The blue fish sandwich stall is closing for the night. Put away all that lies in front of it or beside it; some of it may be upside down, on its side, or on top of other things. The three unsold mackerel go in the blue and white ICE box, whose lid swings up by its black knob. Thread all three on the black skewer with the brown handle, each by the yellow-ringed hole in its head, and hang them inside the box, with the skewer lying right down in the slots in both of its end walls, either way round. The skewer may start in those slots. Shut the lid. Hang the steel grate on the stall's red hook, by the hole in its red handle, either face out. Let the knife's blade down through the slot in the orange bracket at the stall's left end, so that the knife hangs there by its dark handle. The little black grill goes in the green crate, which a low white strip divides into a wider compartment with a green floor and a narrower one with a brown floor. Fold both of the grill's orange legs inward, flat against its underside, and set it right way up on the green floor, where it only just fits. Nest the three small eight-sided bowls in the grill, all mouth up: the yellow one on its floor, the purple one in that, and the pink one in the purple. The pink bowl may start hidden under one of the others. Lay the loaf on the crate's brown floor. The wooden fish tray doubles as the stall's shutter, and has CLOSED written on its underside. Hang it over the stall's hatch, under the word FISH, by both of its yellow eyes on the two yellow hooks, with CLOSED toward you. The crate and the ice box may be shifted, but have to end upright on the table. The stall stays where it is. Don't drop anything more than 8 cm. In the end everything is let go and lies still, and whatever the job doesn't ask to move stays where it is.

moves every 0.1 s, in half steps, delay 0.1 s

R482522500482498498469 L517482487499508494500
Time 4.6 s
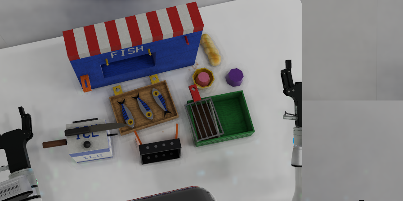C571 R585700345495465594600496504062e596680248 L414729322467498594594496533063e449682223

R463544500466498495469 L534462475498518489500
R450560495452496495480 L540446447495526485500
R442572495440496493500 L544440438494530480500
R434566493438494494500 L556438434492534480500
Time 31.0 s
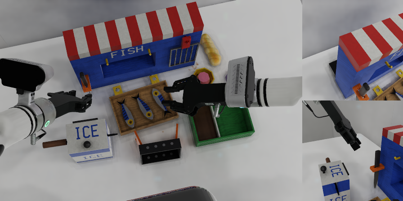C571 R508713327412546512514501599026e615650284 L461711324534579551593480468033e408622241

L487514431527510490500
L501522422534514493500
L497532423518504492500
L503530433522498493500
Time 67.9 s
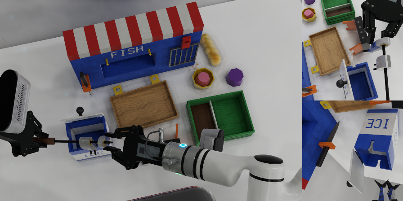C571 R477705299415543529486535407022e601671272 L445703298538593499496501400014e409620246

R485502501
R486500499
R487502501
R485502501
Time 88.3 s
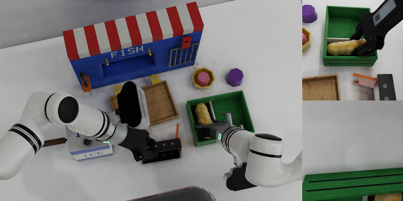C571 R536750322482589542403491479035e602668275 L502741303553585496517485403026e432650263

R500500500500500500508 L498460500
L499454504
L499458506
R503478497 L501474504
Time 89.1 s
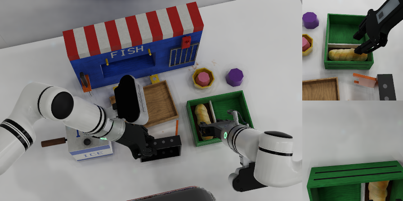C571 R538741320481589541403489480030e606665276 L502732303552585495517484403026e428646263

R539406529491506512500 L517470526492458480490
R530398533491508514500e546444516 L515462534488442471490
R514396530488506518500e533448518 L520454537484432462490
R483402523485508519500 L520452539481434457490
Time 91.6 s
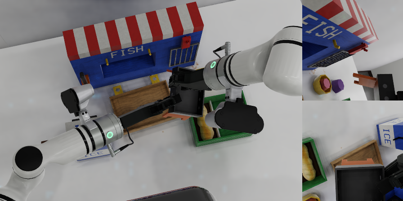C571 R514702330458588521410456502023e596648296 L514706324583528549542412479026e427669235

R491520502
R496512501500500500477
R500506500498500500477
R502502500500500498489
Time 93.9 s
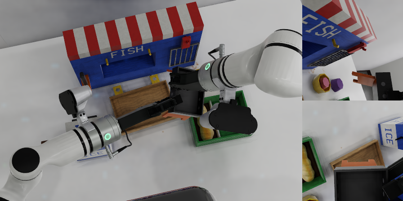C571 R512705331458588521410457502003e596650294 L512705322583527548541412479042e426668233

R507536469502474529498 L477496491500500502460
R524542456503474542498 L489494495500500500470
R521530451505470550498 L487494495500500500490
R523508450505472550498 L487496493
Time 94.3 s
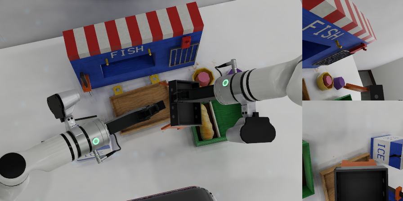C571 R513710323435575513425438479003e607659282 L508704320583528548542412479000e423666230

R521486453507474553498 L487496495
R516464454505476550498 L495472505502504500500
R516452456504482546498 L500448516503510503500
R510450465506486536498 L505454532505520505500
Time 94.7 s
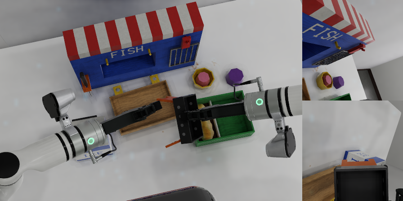C571 R516707314413550501454420461003e614666266 L506702319583528547542412479000e422665230

R510460472502488527498 L507476543505526507500
R505476487501494515498 L507504534503520505500
R502494498 L512520521503514503500
L507518508
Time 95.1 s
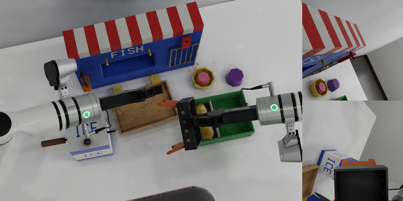C571 R518699308405532495474415455003e613668263 L507697326588530536542414470000e423660244

L505500503
L502496500
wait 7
L509504488
L516508475500498498500
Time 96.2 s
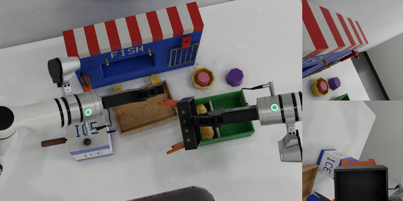C571 R518699308405531495474415455003e613668263 L508700327589531534542415469000e426660247

L510520465
L499526467
L501524467
L510524465
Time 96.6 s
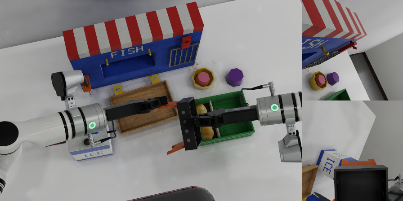C571 R518699308405531495474414455003e613668263 L509702321589530535541414469000e425663241

L520518467
L525514471
L528508475
L530506478
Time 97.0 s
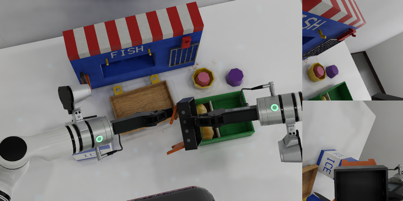C571 R518699308405531495474414455003e613668263 L513705315589530535541414469000e425666237

L520502486
L508500493
L480518500
L454538502
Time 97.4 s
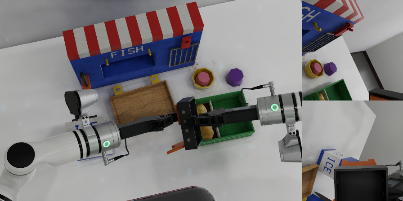C571 R518699309405531495474415455003e613668263 L516706314589530535541414469000e425667235

L450556487
L461560463
L488556432
L511550414
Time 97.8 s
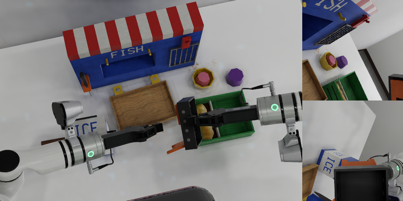C571 R518699309405531495474414455003e613668263 L507716309589530534541415468000e428670231

L531538415
L534528430
L546502469
L553486500
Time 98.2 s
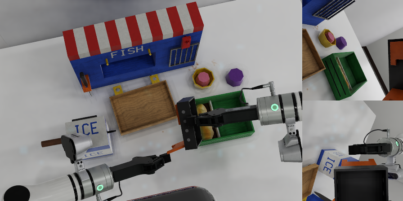C571 R518699309405531495474414455003e613668263 L513723294589530534541414469000e430673219

L527478525
L497484532
L485490540
L487490540
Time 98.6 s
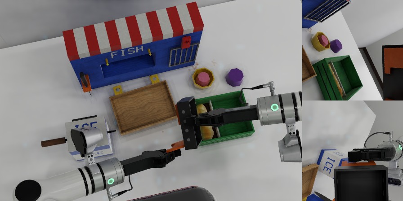C571 R518699309405531495474414455003e613668263 L517719299589530534541414469000e430673222

L498486538
L508482539
L517480533
L522478530
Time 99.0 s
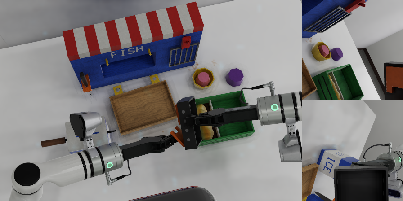C571 R518699309405531495474415455003e613668263 L517717305589530534541414469000e430672228

L515486514
L507496504
hold
hold
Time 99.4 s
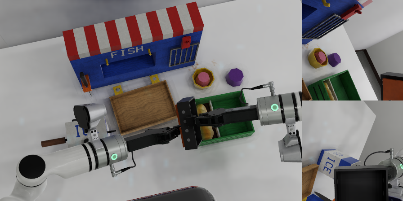C571 R518699309405531495474415455003e613668263 L519714309589530535541414469000e430672231

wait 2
R510518508497502485498 L475500492
R521536517495504468498 L450500487
R536554531496506452498 L437504490
R544562534496506444498 L441506489
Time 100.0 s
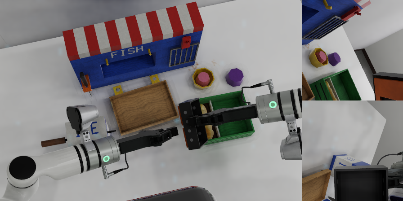C571 R520705310411545495460418460003e615665266 L514714308589529534540414468000e429671230

R545564539498506442498 L465504492
R545562539498508442498 L484504498
R545560539499508440498 L496502499
R544558541501508441498 L494502501
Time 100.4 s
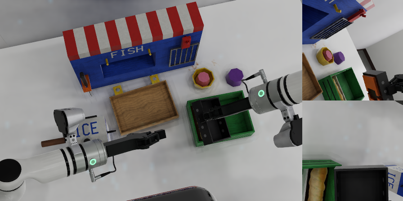C571 R529719316437578496427440468003e615656279 L509714306589530534541414469000e427670228

R544558543502508443498e436478566 L494502501
R544560541502510443498e419486560 L496502501
R534556530502510447498 L496502501
R530548529502508453498
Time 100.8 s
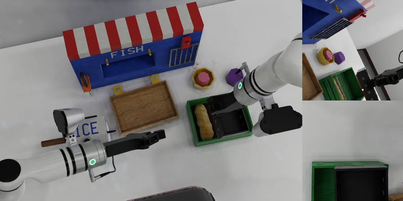C571 R539732323475597499406476475003e603650292 L509714306589530534541414469000e427670228

R523536526502508464498
R518528518500506471498
R508514510501502486498
R501504504
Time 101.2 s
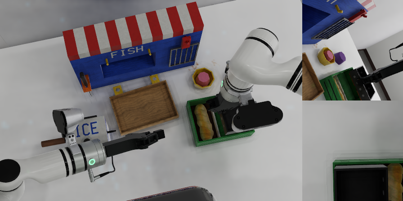C571 R544739327499600500402499479003e588649297 L508714306589530534541414469000e427670228

R501500504
hold
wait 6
R500504502
R497508503502502498498
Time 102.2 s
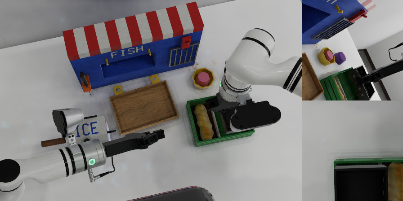C571 R544739328500600501402500479003e587649298 L508714306589530534541414469000e427670228

R498512502
R498514500
R502514500
R500514498
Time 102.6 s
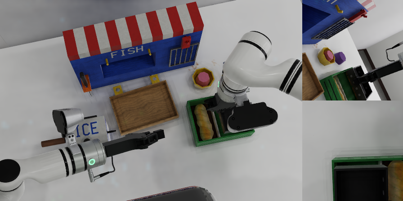C571 R543741329500600502402501480003e586650297 L508714306589530534541414469000e427670228

R501514496
R503514497
R503516497
R503516497
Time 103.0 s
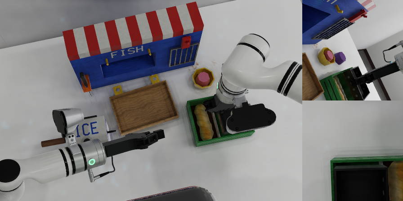C571 R543744329500600502402501480003e585651297 L508714306589530534541414469000e427670228

R503514497
R502514498
R503516497
R503516497
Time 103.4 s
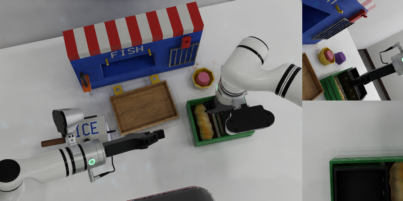C571 R543746329500600502402501480003e585652296 L508714306589530534541414469000e427670228

R503516497
R502516498
R501514496
R503514497
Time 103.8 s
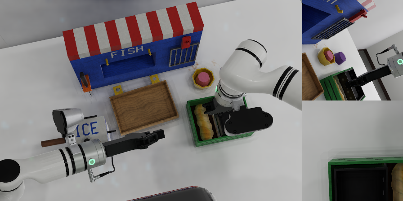C571 R543749329500600502402501480003e584653296 L508714306589530534541414469000e427670228

R503516497
R503516497
R501508496
R503504497
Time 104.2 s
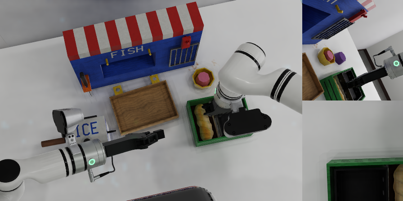C571 R543752329500600502402501480003e583654295 L508714306589530534541414469000e427670228

R502502498
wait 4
R500502498500500500514
R500502498500500500509
R500500498500500500506
hold
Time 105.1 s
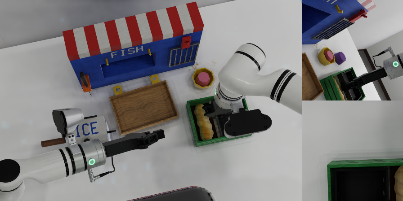C571 R543752328500600502402501480012e583654295 L508714306589530534541414469000e427670228

hold
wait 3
R502474502
R502446502500502500500
R493436521503536503500
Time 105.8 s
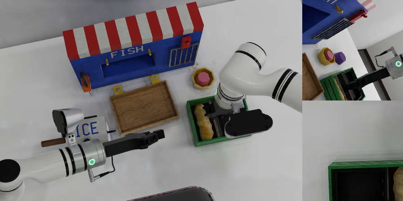C571 R544749328501600502402501481012e584653296 L508714306589530534541414469000e427670228

R488440534507568506500
R486458544507582508500
R487476548507592508500
R485498548506594510500e469518493
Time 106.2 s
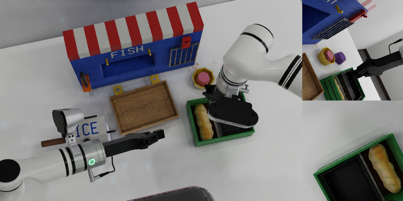C571 R542739335499600506406497534012e584650297 L508714306589530534541414469000e427670228

R480512545506592511500e461524489
R484532535502588511500
R482540535504580511500
R486536528502560509500
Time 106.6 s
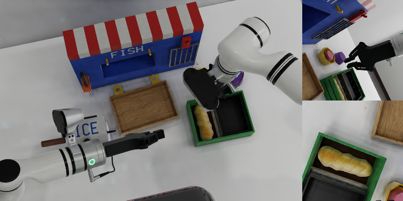C571 R540742345497599512450488586012e577653296 L508714306589530534541414469000e427670228

R487530520500544508500
R490516510501522504500
R494504501
R496500499
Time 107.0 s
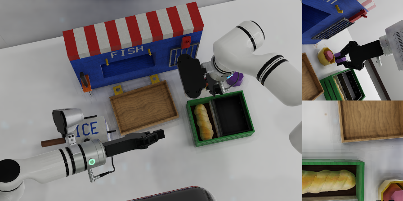C571 R538747348496599513475486596012e572653295 L508714306589530534541414469000e427670228

hold
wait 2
R498506500
R496510499
R498508500
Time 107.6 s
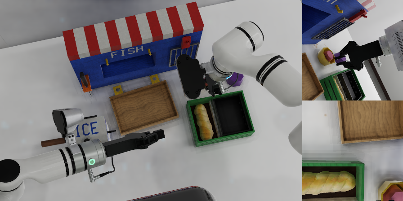C571 R538748348496599513475486596012e572654295 L508714306589530534541414469000e427670228

R498508502
R498512502
R496510499
R494504499
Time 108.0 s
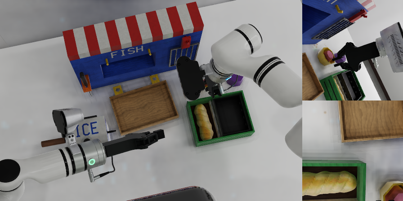C571 R538750348496599514475486596012e570654295 L508714306589530534541414469000e427670228

R496500499
R496504499
R496510501
R496512499
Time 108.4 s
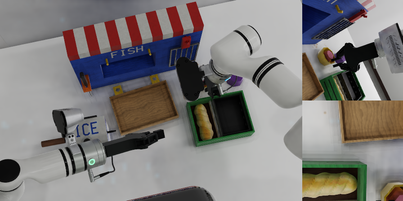C571 R538751348496599514475486596012e570654295 L508714306589530534541414469000e427670228

R496510499
R496512499
R496512501
R496506501
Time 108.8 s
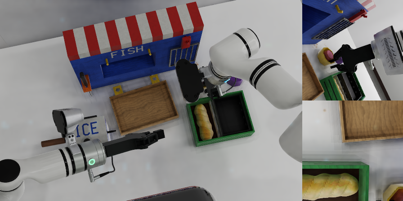C571 R538753348496599514475486596012e568654294 L508714306589530534541414469000e427670228

Re506500501
Re510502500
Re510504500
Re508504500
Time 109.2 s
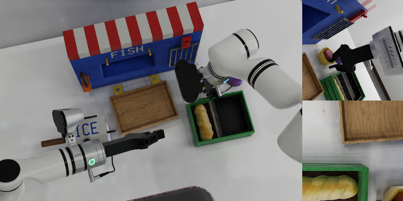C571 R537754348496599514474486596012e567653295 L508714306589530534541414469000e427670228

Re508504500
Re510504500
Re510504500
R500500498500500502489e510504500
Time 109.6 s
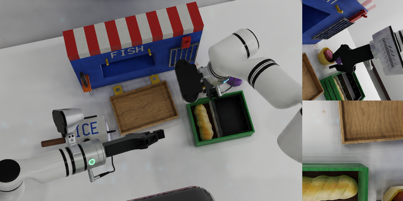C571 R537754348496599514475486596012e567653295 L508714306589530534541414469000e427670228

R500500500500500502489e510504500
hold
hold
hold
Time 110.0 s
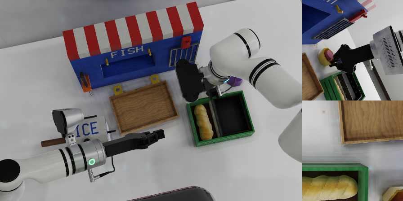C571 R537754348495599513475486596003e567653295 L508714306589530534541414469000e427670228

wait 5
R500476500
R500452500
R509438498502494498499
R517438489502488498499
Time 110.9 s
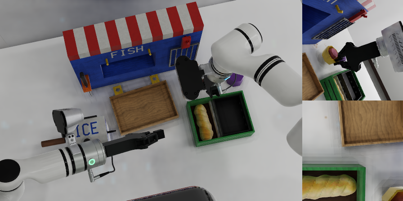C571 R537750348495599513475486596003e571653295 L508714306589530534541414469000e427670228

R536442465500470500499
R553444444500454500499
R567466429500446498499
R568482425502442498499
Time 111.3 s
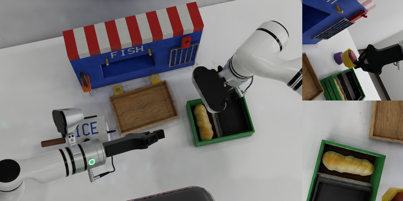C571 R544736339491599512449486585003e590655293 L508714306589530534541414469000e427670228

R561506429500450498499e579522450
R554522440500458500499e560524450
R536526457500468502499
R528524467500478500499
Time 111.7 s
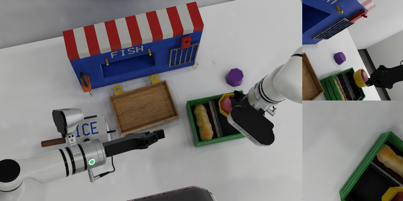C571 R555738325488599508422486561003e605658285 L508714306589530534541414469000e427670228

R511512486502490500499
R505504497
R499498504
hold
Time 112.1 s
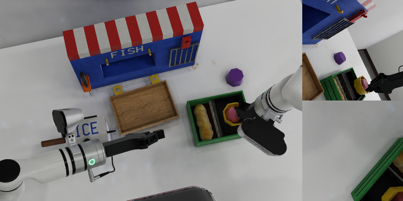C571 R558741321487599507418485555003e609659281 L508714306589530534541414469000e427670228

R501498504
R501498504
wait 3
R499506504
R501512504504500499498
R500508502
R497510495
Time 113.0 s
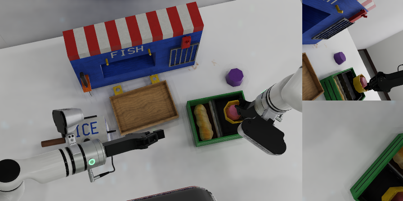C571 R558741323488599510418485555003e609659281 L508714306589530534541414469000e427670228

R497514497
R499516494
R499514494
R499516496
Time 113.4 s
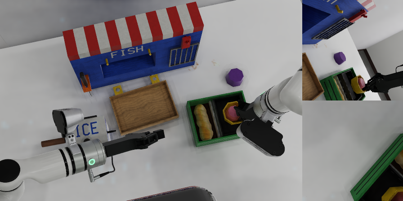C571 R558743323488599510418484555003e608660280 L508714306589530534541414469000e427670228

R497514495
R497514495
R499516496
R499514496
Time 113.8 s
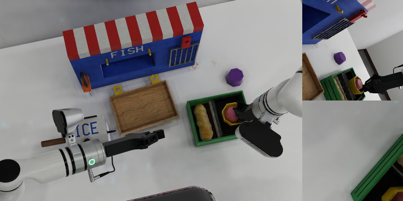C571 R558746323488599510418484555003e608661280 L508714306589530534541414469000e427670228

R499514496
R497516495
R499514494
R499514494
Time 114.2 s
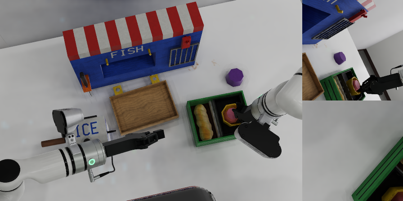C571 R558748323488599510418484555003e607662279 L508714306589530534541414469000e427670228

R499516496
R499516496
R497508495
R499504496
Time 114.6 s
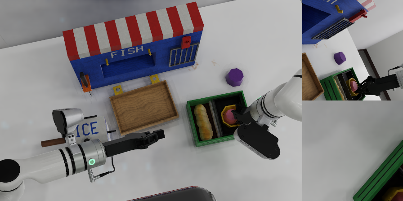C571 R558751323488599510418484555003e607663279 L508714306589530534541414469000e427670228

R499502496
R499502496
R497502495
R499502496
R499502496
hold
hold
R498502498500500500514
R498502498500500500506
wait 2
